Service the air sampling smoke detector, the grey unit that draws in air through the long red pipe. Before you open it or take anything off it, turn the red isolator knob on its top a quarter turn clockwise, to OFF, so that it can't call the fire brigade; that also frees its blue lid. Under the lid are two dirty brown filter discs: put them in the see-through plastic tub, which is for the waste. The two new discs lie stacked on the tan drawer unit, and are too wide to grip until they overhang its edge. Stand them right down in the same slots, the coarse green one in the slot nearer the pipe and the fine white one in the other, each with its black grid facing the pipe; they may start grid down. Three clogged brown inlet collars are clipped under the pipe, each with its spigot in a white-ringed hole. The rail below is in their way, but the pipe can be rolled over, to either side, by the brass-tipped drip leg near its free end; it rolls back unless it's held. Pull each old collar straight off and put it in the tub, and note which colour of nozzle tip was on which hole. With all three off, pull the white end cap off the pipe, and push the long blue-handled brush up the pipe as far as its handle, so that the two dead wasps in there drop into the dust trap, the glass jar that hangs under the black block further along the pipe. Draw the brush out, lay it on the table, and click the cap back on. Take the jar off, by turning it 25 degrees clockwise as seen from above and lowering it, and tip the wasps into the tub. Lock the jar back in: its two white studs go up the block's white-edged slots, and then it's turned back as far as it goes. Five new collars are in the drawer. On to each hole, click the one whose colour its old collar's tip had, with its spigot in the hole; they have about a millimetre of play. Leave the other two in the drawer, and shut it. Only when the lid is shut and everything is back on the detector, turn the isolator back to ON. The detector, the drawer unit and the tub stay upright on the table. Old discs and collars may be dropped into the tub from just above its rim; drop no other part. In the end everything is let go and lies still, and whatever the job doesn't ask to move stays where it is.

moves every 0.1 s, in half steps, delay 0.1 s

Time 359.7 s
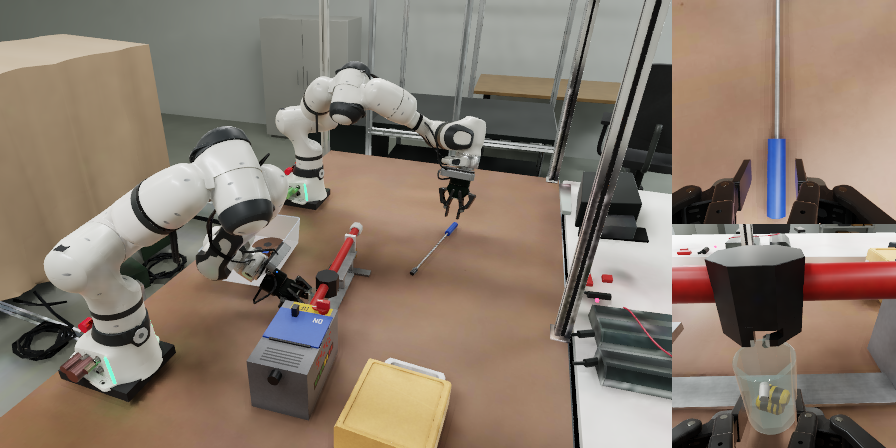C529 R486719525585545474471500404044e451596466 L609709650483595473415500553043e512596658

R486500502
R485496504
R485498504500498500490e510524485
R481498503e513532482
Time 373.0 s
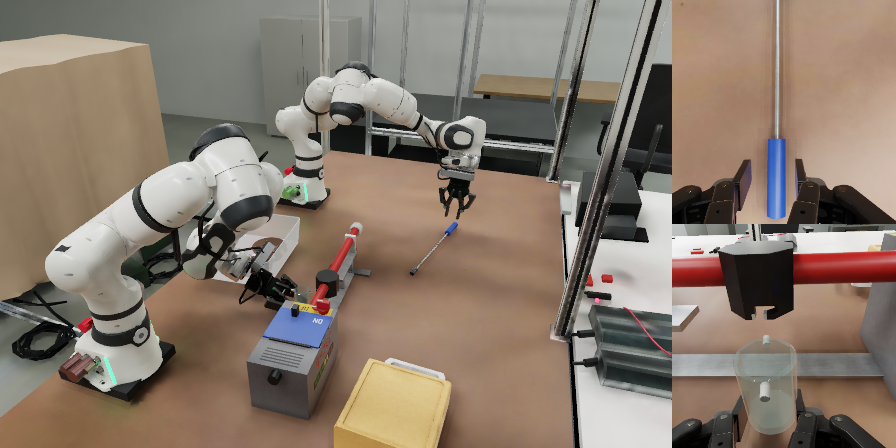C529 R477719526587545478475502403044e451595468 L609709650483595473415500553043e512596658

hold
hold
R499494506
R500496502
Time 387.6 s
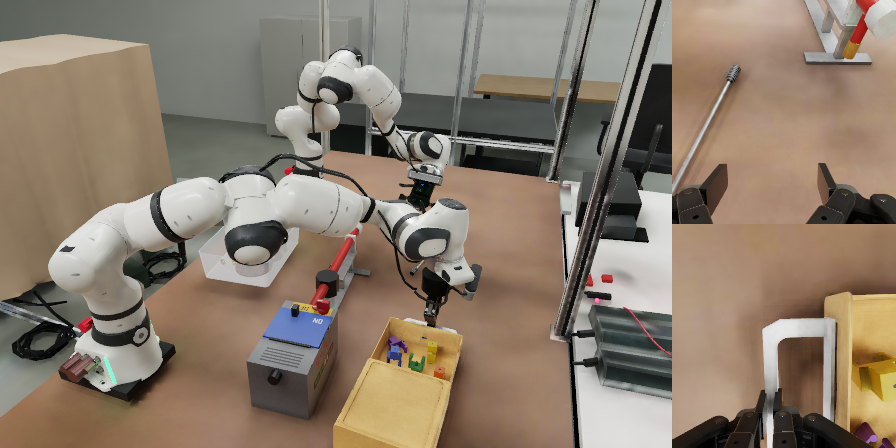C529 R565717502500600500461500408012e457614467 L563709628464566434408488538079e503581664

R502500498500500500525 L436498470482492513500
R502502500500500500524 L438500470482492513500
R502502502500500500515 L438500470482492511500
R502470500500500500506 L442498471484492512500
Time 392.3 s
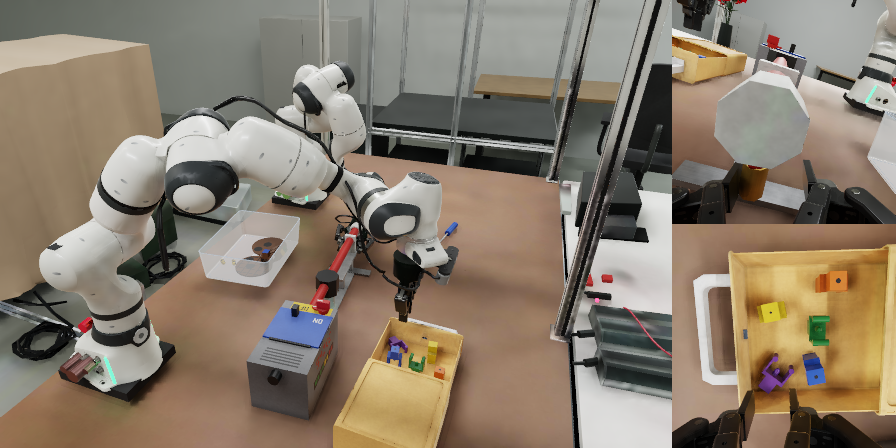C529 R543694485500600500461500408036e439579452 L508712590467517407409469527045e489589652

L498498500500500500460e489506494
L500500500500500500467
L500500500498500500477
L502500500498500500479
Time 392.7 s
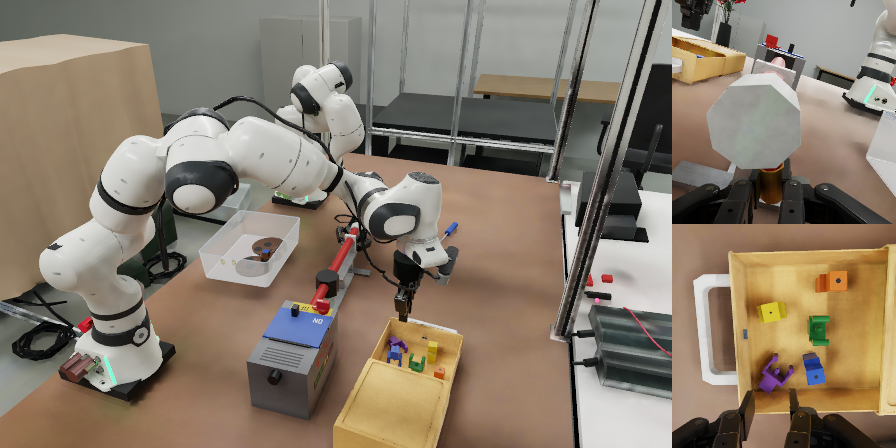C529 R543694485500600500461500408036e439579452 L508712590467517407409469527021e488589652

L502500500500500500479
L493496503505500517479
L483494505509500532490
L483492505511500534490
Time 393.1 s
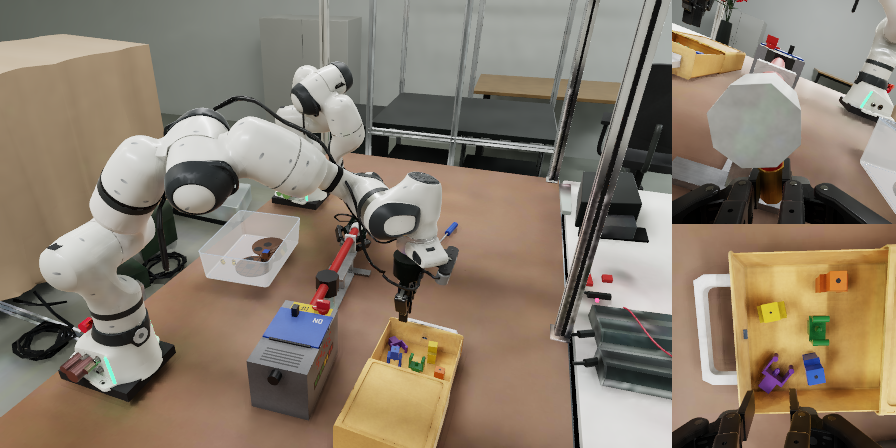C529 R543694485500600500461500408036e439579452 L506711590465515408413458526021e489589652

L483490505511500534490
L483490505513500536490
L483488505513500536490
L485488506513500534490
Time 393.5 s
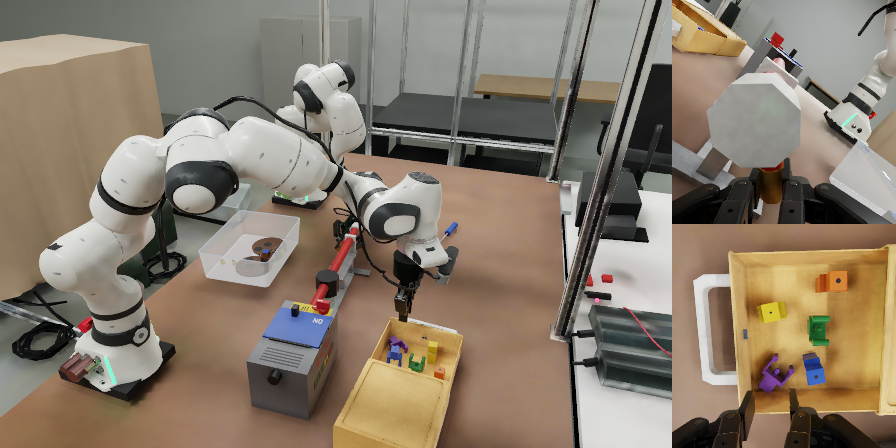C529 R543694485500600500461500408036e439579452 L503708591461513409426437523021e490588653

L487488506513500534490
L487486506511500536490
L487486506511500536490
L489484504513500534490
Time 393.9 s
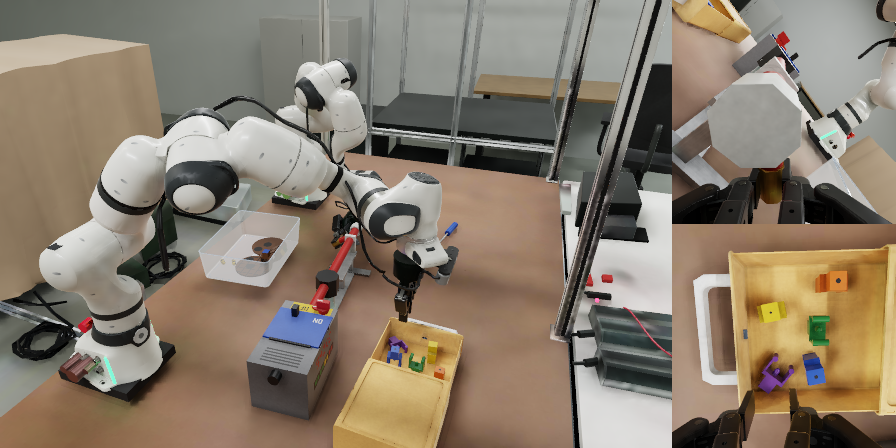C529 R543694485500600500461500408036e439579452 L499704592458508410449416516022e492586655

L489484504513500534490
L491482505513500534490
L491482505511500534490
L493482505513500534490
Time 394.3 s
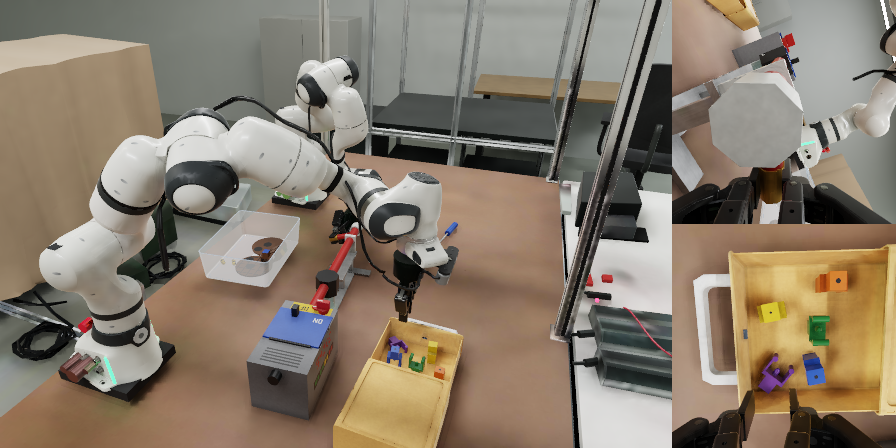C529 R543694485500600500461500408036e439579452 L497700593456505410473404508022e494584657

L493480503513500536490
L495480503513500536490e517488519
L497480504511500536490e518488517
L500480502511502534490
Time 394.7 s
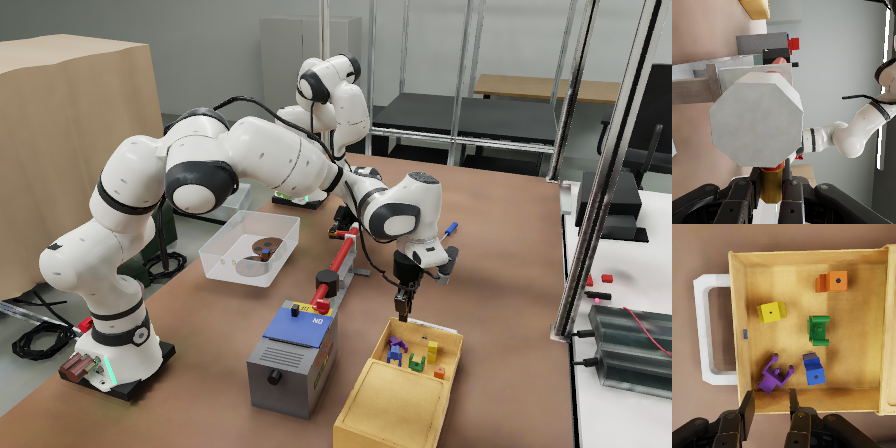C529 R543694485500600500461500408036e439579452 L497695593456500410500400500022e496582660

L500480502513502534490
L502480500513500536490
L504480501513500534490
L506480501511500534490
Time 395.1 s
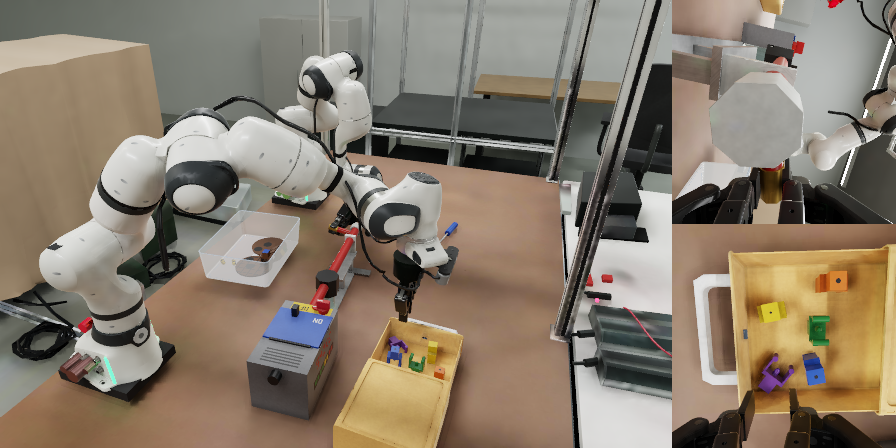C529 R543694485500600500461500408036e439579452 L497690593456495410527404492022e498580663

L506482499511500534490
L508482499511500536490
L510482498513500536490
L512484498513500534490
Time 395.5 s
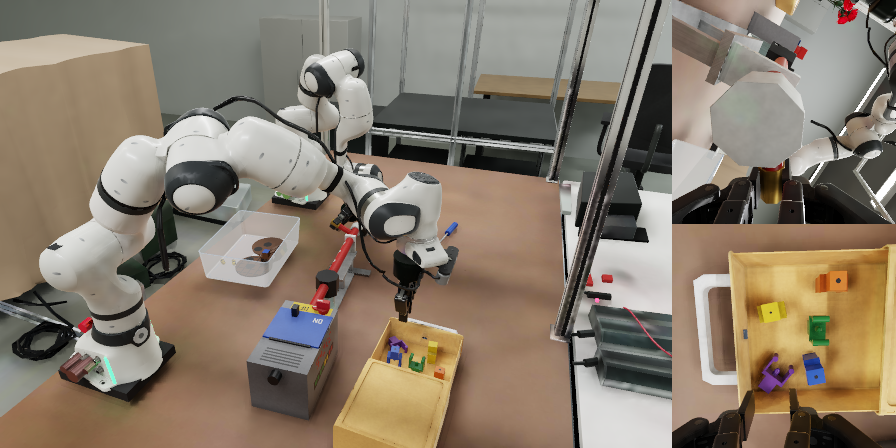C529 R543694485500600500461500408036e439579452 L499686593457491410549414486022e499579665

L512484498513500534490
L515486496511500534490
L515486496511500536490
L509494497507500519490
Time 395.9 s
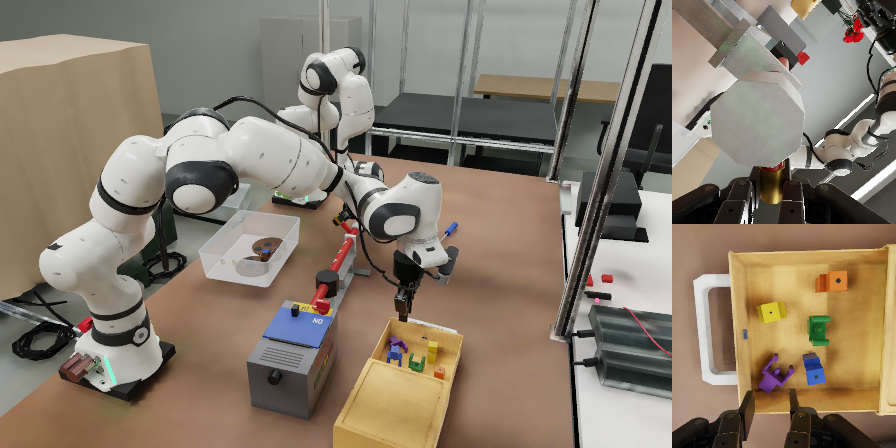C529 R543694485500600500461500408036e439579452 L502682592460487409572434478022e500577667

hold
hold
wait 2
R496504499500498500500e499498504
R487514494500492502500e498494516
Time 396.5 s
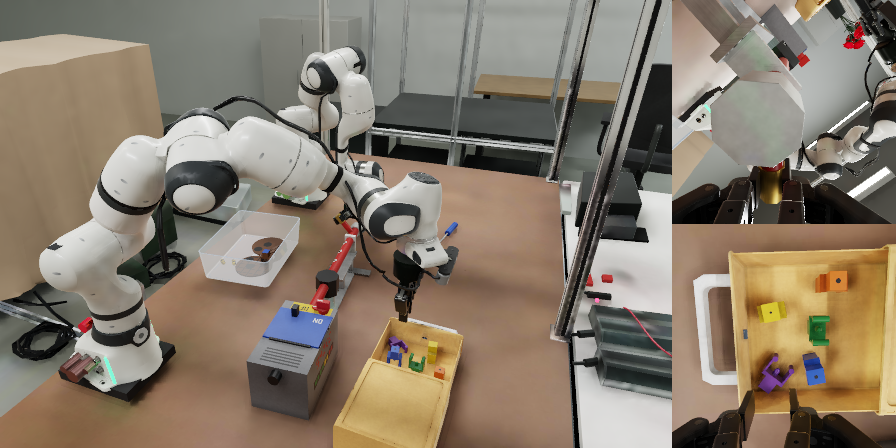C529 R543694485500600500461500408036e439579453 L502682592461487409573435478022e500577667

R478526486499488504500e495488532
R475528478499486504500e493484543
R478520470500484502500e489482547
R485508465500484498500e483478544
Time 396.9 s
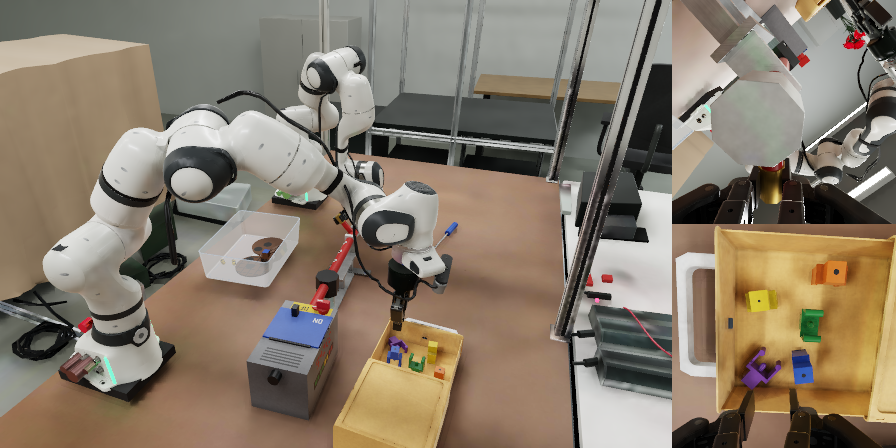C529 R538699480497600500472499404036e437576459 L502682592461487409573435477022e500577668

R491498464501488496500e482480540
R494492471501492496500e483482530
R497492481e489490519
R499498494e497496508
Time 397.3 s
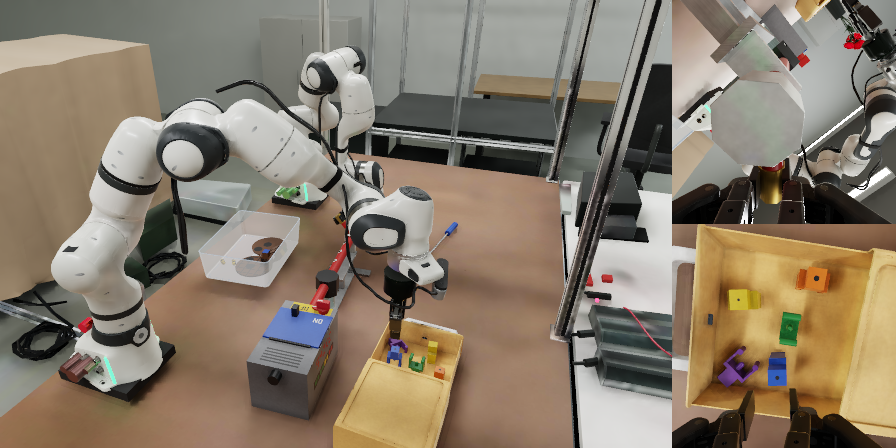C529 R537698474500600500478500403036e434573465 L502682592461487409573435477022e500577668

hold
R502502502
hold
hold
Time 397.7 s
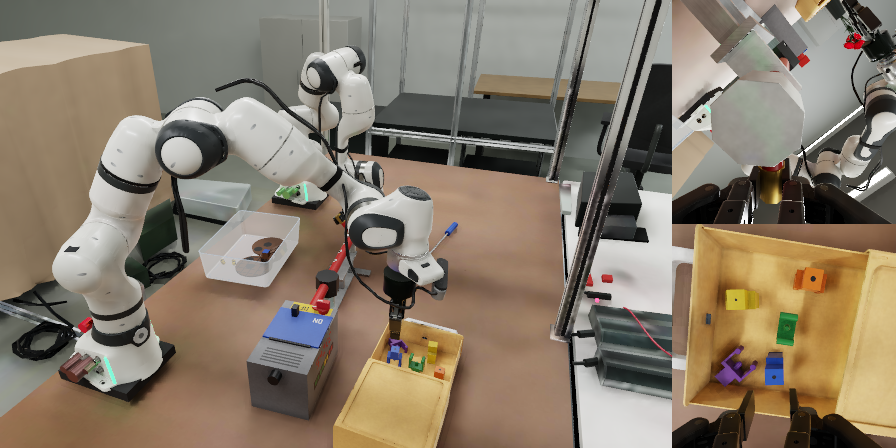C529 R537698474500600500478500403036e434572466 L502682592461487409573435477022e500577668

hold
hold
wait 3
R500530500
R500558500500502498500
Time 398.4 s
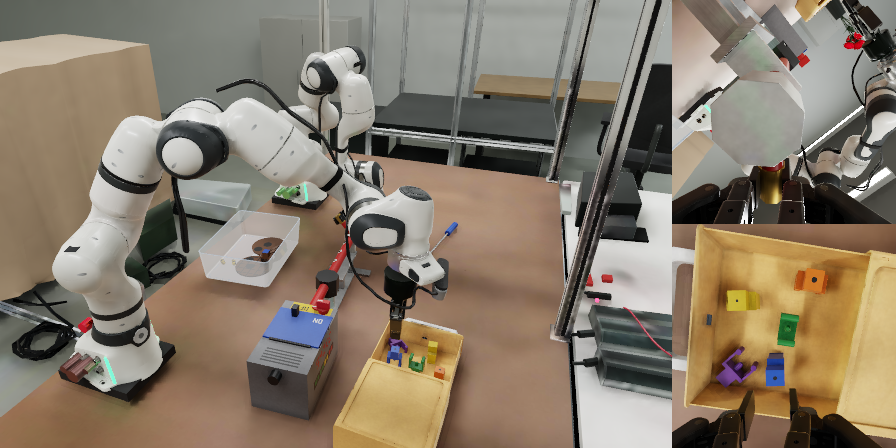C529 R537699474499600500478500403036e435573466 L502682592461487409573435477021e500577668

R504568499
R502554498
R502536500
R502538500
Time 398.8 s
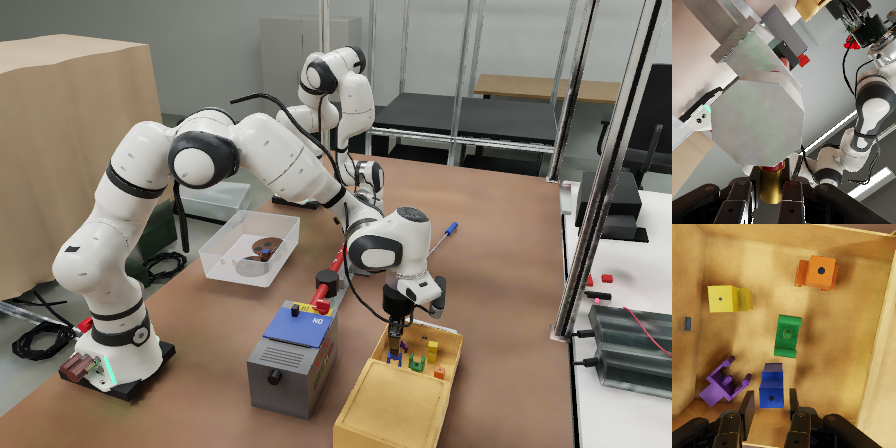C529 R537712474500600501477501403036e439578466 L502682592461487409573435477021e500577668

R502526498
R502510498
R502494500500502500464
R498496502500502500464
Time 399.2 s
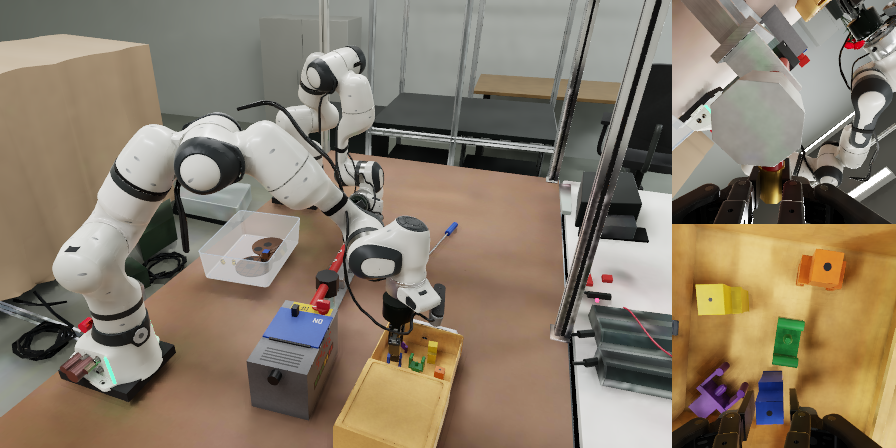C529 R537715474500600501477501403033e441580466 L502682592461487409573435477021e500577668

R498498502500500500467
R498500500500500500477
R500460500500500500477
R500420500500500500477
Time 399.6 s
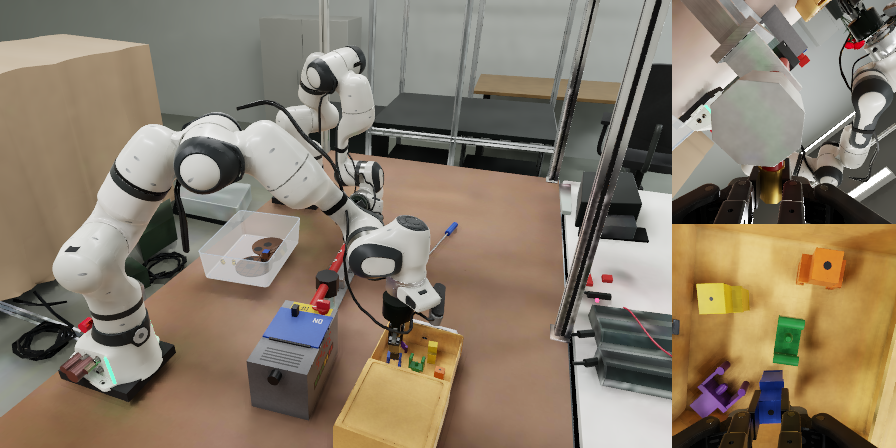C529 R538714474501600500476501403023e439577466 L502682592461487409573435477021e500577668

R496384499
R494384501
R496394501
R498392502
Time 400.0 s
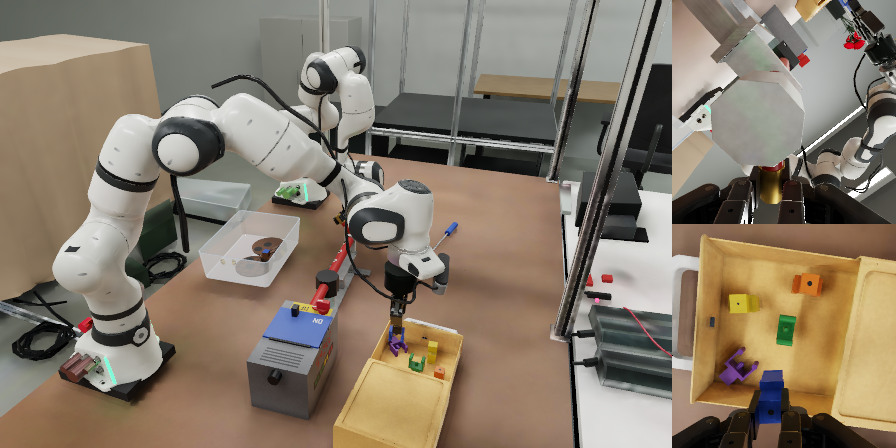C529 R537692473501600500476500403023e432570466 L502682592461487409573435477021e500577668

R498388502
R498386502
R498398502
R499408504
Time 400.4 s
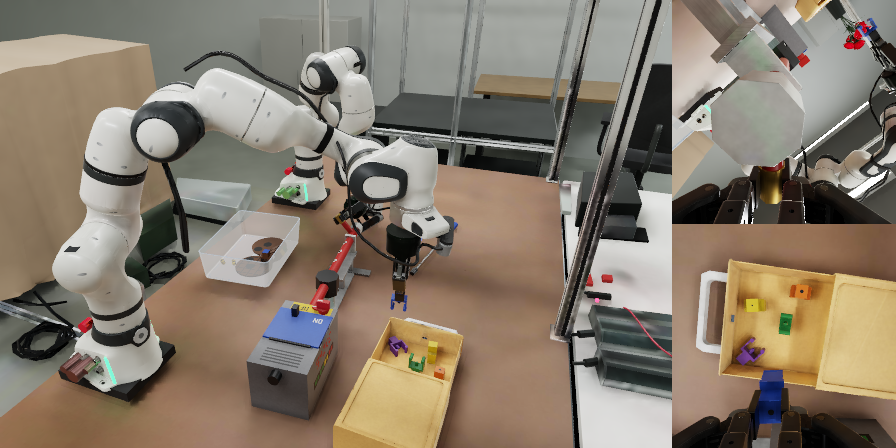C529 R537668473501600500476500403023e425564466 L502682592461487409573435477021e500577668

R500452502
R500488502
R500510502
R502504502
